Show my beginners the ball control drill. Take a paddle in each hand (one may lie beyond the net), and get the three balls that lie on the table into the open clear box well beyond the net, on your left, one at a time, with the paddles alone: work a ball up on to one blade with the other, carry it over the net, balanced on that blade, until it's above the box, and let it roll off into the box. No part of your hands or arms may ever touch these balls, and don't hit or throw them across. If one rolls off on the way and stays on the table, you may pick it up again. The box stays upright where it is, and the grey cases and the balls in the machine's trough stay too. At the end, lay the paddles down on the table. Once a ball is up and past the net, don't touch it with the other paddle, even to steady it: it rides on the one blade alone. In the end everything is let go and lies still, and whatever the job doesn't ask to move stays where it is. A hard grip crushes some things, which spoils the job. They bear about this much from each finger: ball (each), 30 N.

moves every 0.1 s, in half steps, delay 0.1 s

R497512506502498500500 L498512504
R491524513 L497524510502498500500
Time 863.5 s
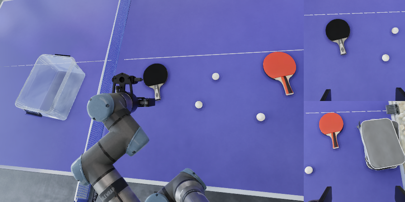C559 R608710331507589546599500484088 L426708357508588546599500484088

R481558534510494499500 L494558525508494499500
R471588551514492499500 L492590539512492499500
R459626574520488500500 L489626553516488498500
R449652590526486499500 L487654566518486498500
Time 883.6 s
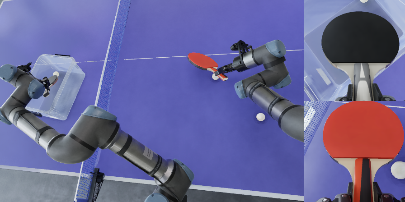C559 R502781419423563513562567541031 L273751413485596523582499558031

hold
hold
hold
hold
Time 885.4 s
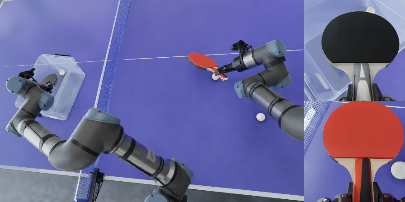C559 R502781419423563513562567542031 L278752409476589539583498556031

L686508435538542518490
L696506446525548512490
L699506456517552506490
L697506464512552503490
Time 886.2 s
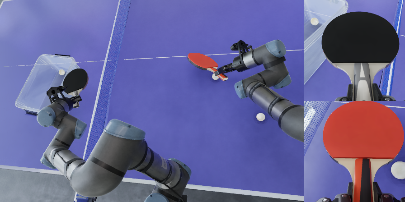C559 R502781419423563513562567542031 L323753397489575566598497519031

L695512482508554501490
L696516486506554501490
L696520488506554501490
L696528492504554500490
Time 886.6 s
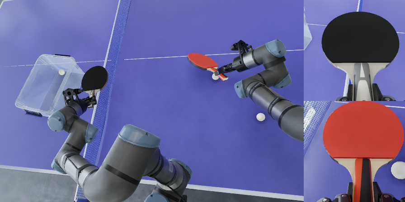C559 R502781419423563513562567542031 L346754394504572569600497497031

L694534494504554500490
L695540496502552500490
L693546499502552502490
L693554501500552502490
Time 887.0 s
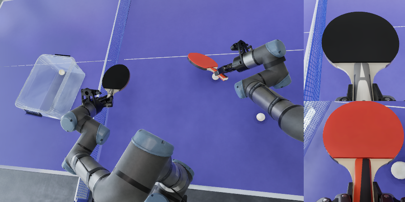C559 R502781419423563513562567542031 L370758394519571567597498474031

L693560503500552502490
L692570507498552502490
L692574509496552502490
L690582511496550504490
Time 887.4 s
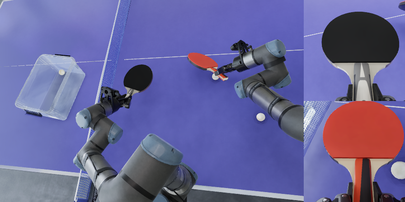C559 R502781419423563513562567542031 L393764394533571562589499454031

L690590511494550505490
L688596513494550505490
L688600515492550505490
L686602515492548505490
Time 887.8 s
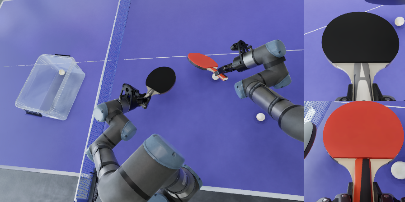C559 R502781419423563513562567542031 L416774396543573553577500437031

L685602518493548507490
L668594515493542507490
L650584515494538505490
L616566514494530505490
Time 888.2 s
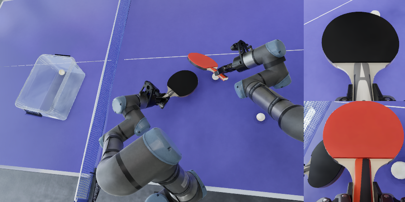C559 R502781419423563513562567542031 L438786398551576541563499423031

L588550511496522502490
L557534506498514502490
L533520505498508502490
L516512502
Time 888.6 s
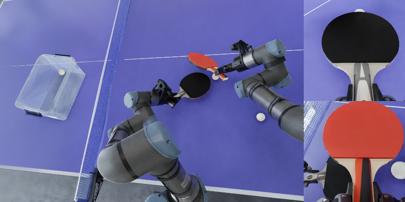C559 R502781419423563513562567542031 L450792399554577534555499417031

L508508501
L504504502
L502504502
hold
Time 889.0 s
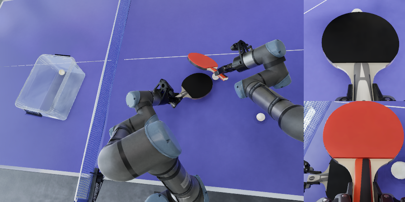C559 R502781419423563513562567542031 L451793399554577534554499416031

hold
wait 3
R513508493 L500510502
R529514485 L502522504
R555530472500498500490 L509542507
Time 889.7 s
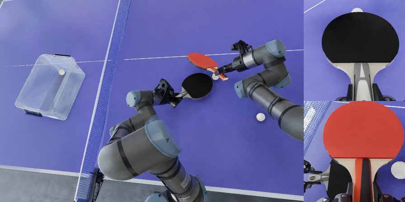C559 R502781418423563513562567541031 L451794400554577533554499416031

R580542460498496500490 L513560511
R595554450 L517570512
R603562441 L519572512
R578570438 L519560510
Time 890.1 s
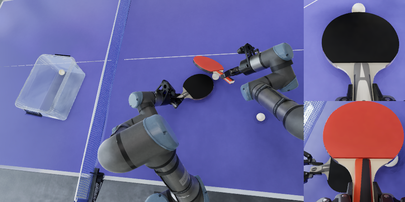C559 R512787414423563512561567542031 L453801402554577533554499416031

R550576439498498498490 L517548508
R523566449 L517532506
R504554459 L519518508
R499540472 L519510510
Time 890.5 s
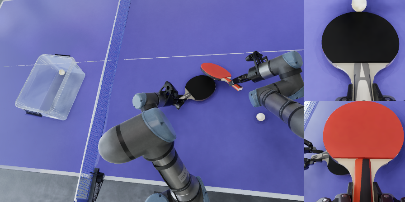C559 R518793408423563511561567542031 L454806403554577533554499416031

R496530482 L519504512
R486512483500500498490 L515502509
R478498478502500496490 L513500507
R461492468508500483490 L508500503
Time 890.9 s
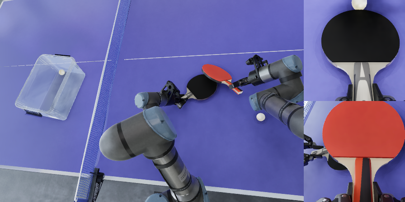C559 R517797405424564511562567542032 L457807404554577533554499416031

R446484459517500472490 L504500502
R431488453524500463490
R422494446528500457490
R416502444529500453490
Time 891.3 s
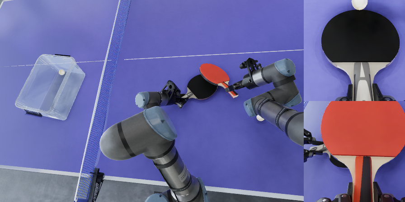C559 R511795401430570515568558546031 L457807404554577533554499416031

R416508442529500451490
R416514442531500451490
R416518442531500451490
R422522448530500455490
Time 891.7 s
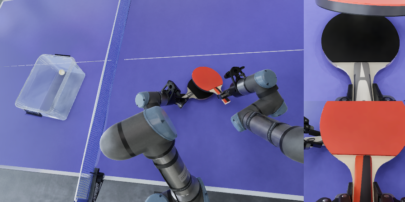C559 R501796394446580524577537552031 L457807404554577533554499416031

R429524451528500457490
R448502465519500470490
R465482475512500479490
R495442494507500489490
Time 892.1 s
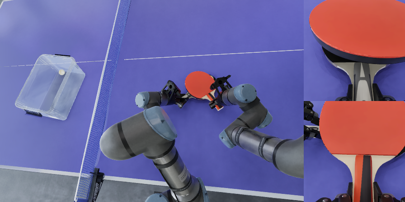C559 R493798389460585534582517555031 L457807404554577533554499416031

R519410508503500494490
R560410536
R594420559
R620438574 L500500500502500496490
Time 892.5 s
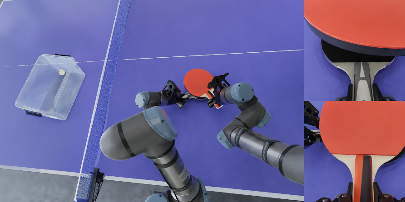C559 R494790389463586536582512555031 L457807404554577533554499416031

R633454583 L500498500503500494490
R618466573 L500498500509500487490
R599476560 L500496500512500483490
R566484540 L500496500512500483490
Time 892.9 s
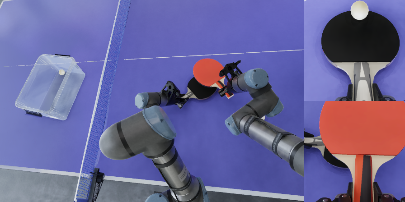C559 R509784398463586536582512555031 L457807404556575534554498416031

R541492524 L500496500510500483490
R521498512 L500498500507500489490
R511500507 L500498500505500493490
R504502502
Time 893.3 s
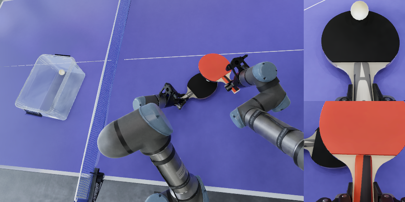C559 R515782402463586536582512555031 L457806404561570538554498416031

R500504500
R498504498
R498504498
R496502498
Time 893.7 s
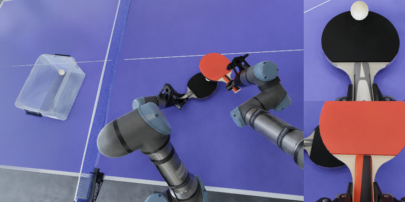C559 R516782403463586536582512555031 L457806404562569538554499416031

R496502498
hold
hold
hold
hold
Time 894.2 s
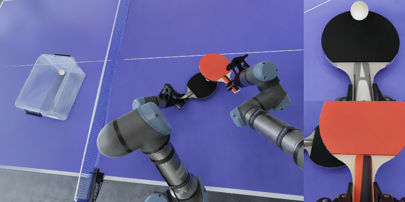C559 R515783402463586536582512555031 L457806404562569539554499416031

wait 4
L496498500500498496490
L492498499499498492490
L476488496499494492490
L459478494499490494490
L437462488500484496490
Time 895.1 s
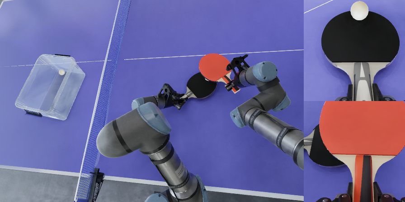C559 R515783402463586536582512555031 L456806404562568539555497416031

L416446486500480498490
L392428483498474500490
L373414479498470502490
L355400476498464504490
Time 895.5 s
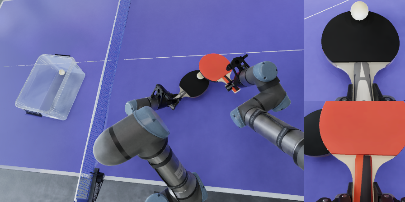C559 R515783402463586536582512555031 L445798403559567544562497422031

L341392474499462506490
R509498487498500504490 L333386475498458504490
R516498474497500508490 L329386475498458504490
R538496436486498518490 L327390475498456502490
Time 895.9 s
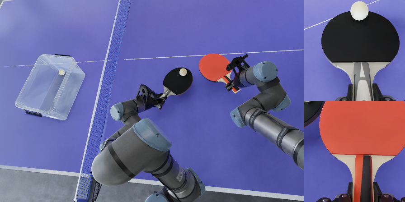C559 R515783402463586535582513555031 L428787400551569552573498431031

R559490404477496526490 L323392478498456502490
R585488365463492536490 L321400480498454502490
R604488335454490541490 L319406480498454502490
R614486318446488546490 L317414482498452500490
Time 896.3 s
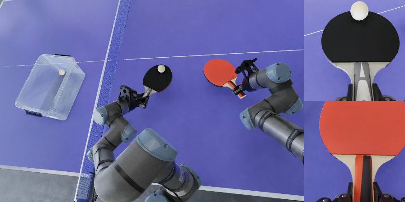C559 R522783392454585527580526555031 L407774398540570560584498446031

R621486309445488548490 L316422484498452500490
R611486324448490543490 L316430486500452500490
R601486341454492541490 L314438489500452500490
R578488378463494532490 L312448491500450502490
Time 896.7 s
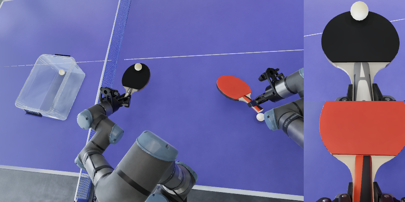C559 R536782370438579505570551550031 L385764396527570566593498464031

R559490408472496525490 L310456493500450502490
R538492442483498516490 L311468495500450502490
R523494466491498509490 L311476497500450500490
R510496481496500504490 L309486501500450500490
